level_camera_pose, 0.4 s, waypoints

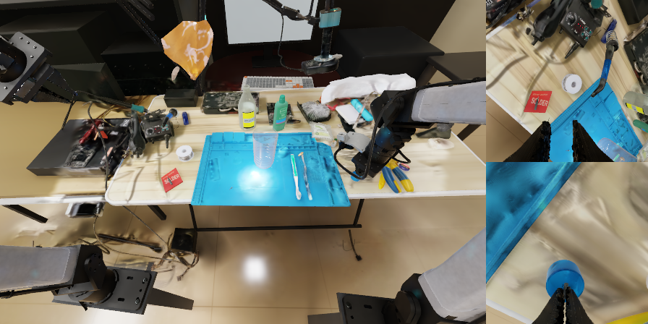R 324 477 336, 2 100 10, 78 -7 63, 4. L -355 194 340, 4 87 49, 57 -42 71, 18. Camera 511, -4 78 63, 100 5 0
R581619334502600510578493563004 L411548335504587549557458571018

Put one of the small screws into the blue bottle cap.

R581620333501600509578494563000
